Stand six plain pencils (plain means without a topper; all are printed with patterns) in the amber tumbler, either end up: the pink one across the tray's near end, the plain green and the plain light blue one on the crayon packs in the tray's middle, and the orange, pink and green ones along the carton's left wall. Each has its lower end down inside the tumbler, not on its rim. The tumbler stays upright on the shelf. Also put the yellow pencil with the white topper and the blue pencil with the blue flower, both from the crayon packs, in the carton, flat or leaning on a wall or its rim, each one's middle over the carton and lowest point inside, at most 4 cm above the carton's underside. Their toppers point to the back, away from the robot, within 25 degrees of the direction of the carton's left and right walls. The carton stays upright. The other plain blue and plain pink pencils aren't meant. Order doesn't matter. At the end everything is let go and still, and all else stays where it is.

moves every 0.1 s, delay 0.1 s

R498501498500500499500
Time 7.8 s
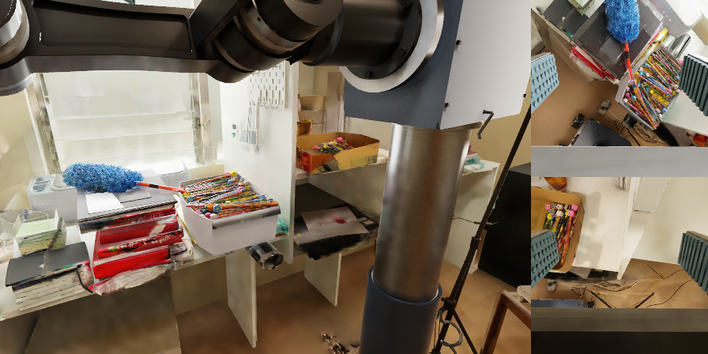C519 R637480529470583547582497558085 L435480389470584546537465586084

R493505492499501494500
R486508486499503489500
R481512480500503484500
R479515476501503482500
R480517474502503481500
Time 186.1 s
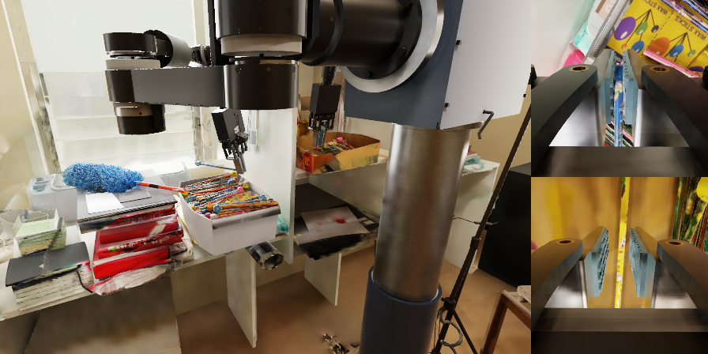C519 R547565520493599512588500547017 L481578484518597516439524424005

L501500500505528504500
L500500500501505500500
hold
hold
hold
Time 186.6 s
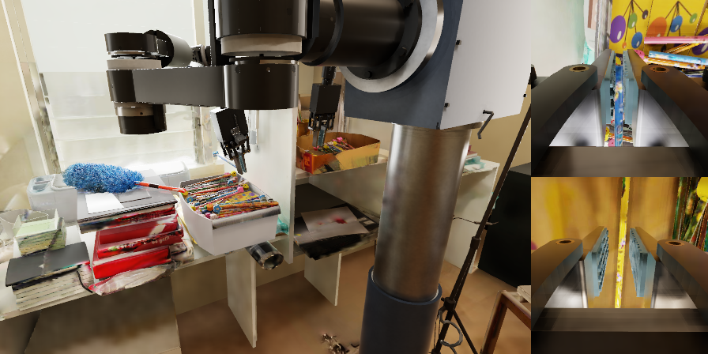C519 R547565520493599512588500547017 L481578484518597516422524443005

L500501495499501499500
L503501480497504496500
L506499461494509492500
L509495445491513487500
L512489434491515482500
L515481429493516479500
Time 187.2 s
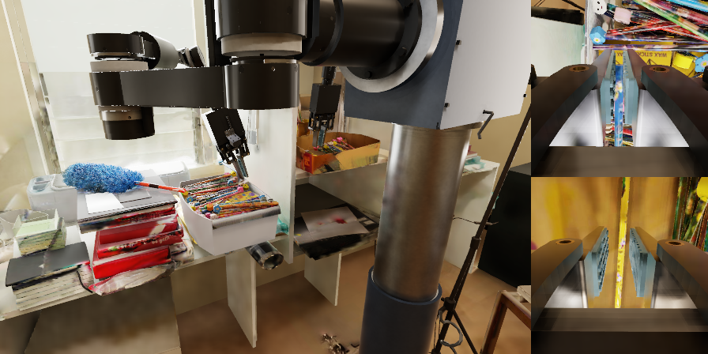C519 R547565520493599512588500547017 L484577465534594503417532453005

L515473428495517477500
L515466432498517476500
L513462439500515477500
L510464449502513479500
L506471463503509483500
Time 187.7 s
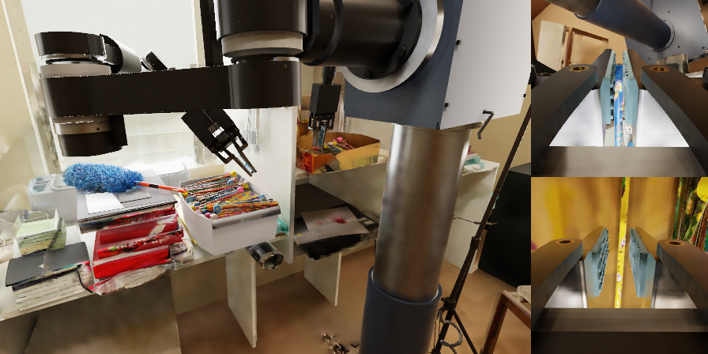C519 R547565520493599512588500547017 L493559428569570481428566480005

L503482478502505490500
L501493492500502497500
hold
hold
hold
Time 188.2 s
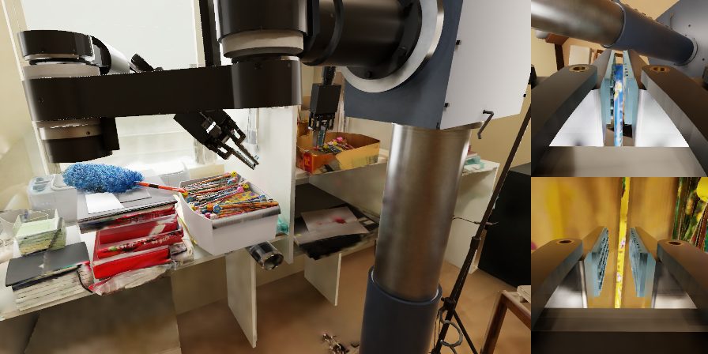C519 R547565520493599512588500547017 L494555422574564478433572484005

hold
R497499497501500501500
R491494488503500503500
R485487476505501505500
R480482465506501507500
R478479456507500509500
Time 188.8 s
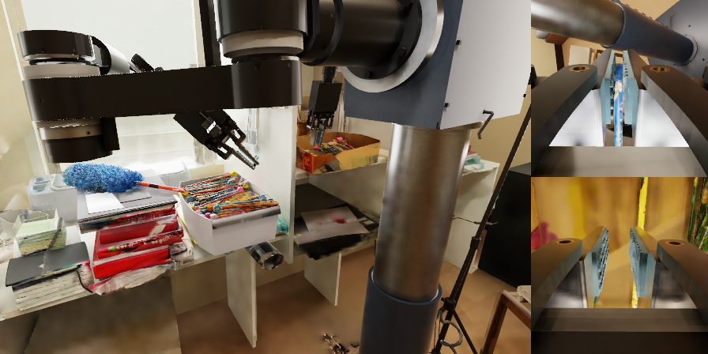C519 R542560511487597518589504545017 L494555422574564478433572484005

R480479449507499510500
R484481445507499511500
R489484445506499511500
R494488449505498510500
R498492456504498508500
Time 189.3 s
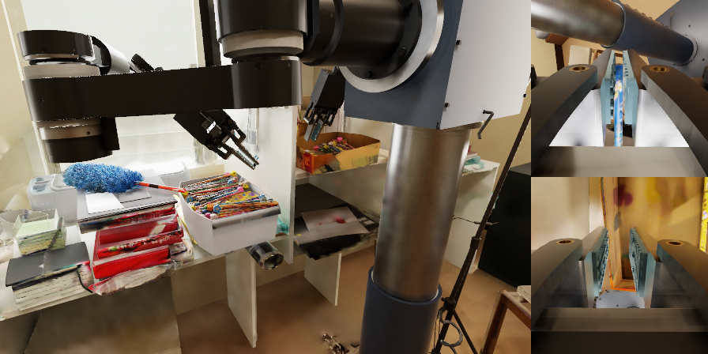C519 R535551483469591528588516546017 L494555422574564478433572484005

R500495467502498506500
R501497480501499504500
R501499493
hold
hold
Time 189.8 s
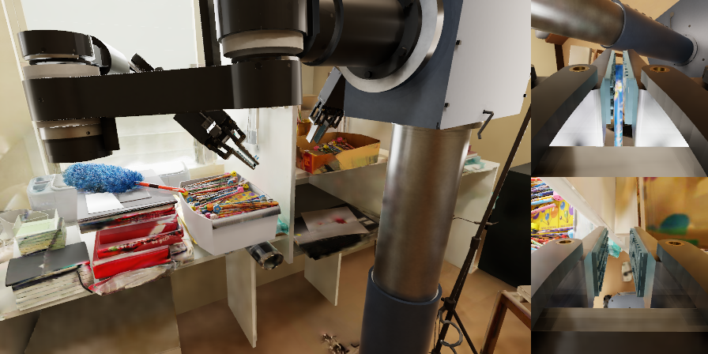C519 R535550474463588530586520547017 L494555422574564478433572484005

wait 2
R495501497499501502500
R482503489494504506500
R467506478488507511500
R456507470483510514500
R450506464480511516500
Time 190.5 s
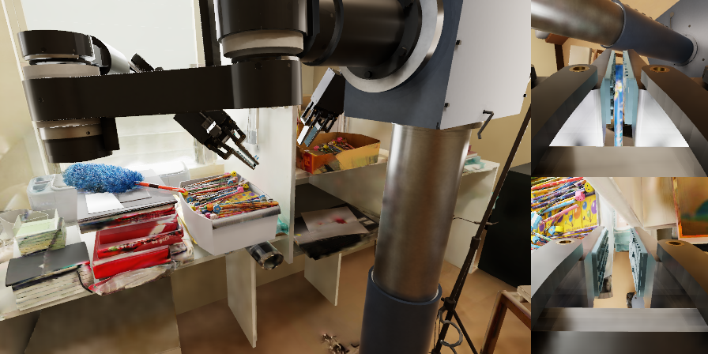C519 R522552466452585520585540533017 L494555422574564478433572484005

R449503460478512516500
R453501460477511514500
R460499464479509512500
R470498471483507509500
R483499482490504505500
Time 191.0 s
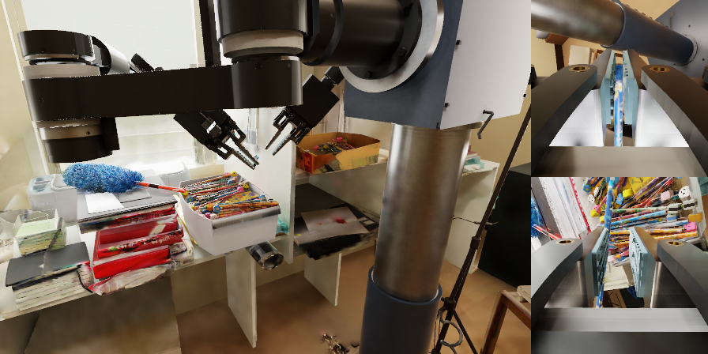C519 R500552447434575500575566496017 L494555422574564478433572484005

R493500493496501502500
R499500498
hold
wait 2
R496504500
R493507501499501500500
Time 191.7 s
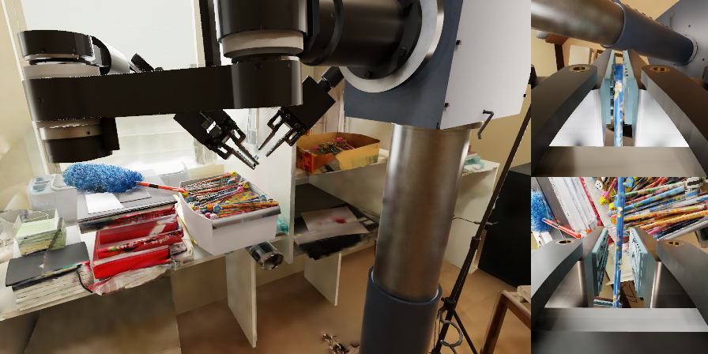C519 R497552446433574498574567493017 L494555422574564478433572484005

R493508500
R493509499499501500500
R492509499
R492509499499501500500
R493509500498502500500
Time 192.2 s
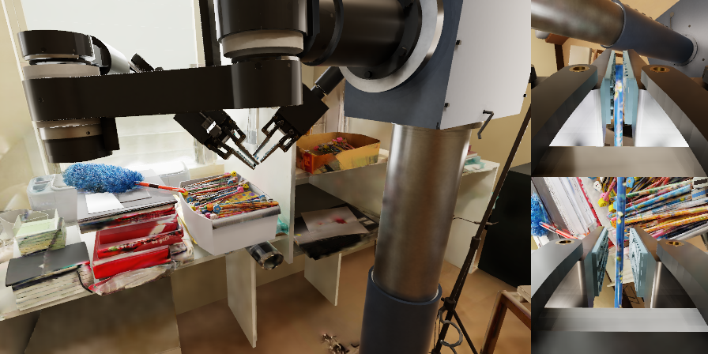C519 R493557446433574499574567491017 L494555422574564478433572484005

R493509499
R496505499500500500495
R499502499500500500495
R500500500500500500495
R500500500500500500495
